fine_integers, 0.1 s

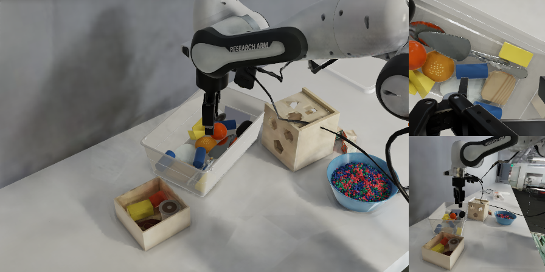R 621 108 167, -3 3 -100, -69 72 4, 73. Camera -175 748 993, 60 -47 -65, -61 -79 0
62112,10836,16720,11683,-28981,-577,7261

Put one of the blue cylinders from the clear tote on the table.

65023,11229,14295,12476,-28816,-81,7225
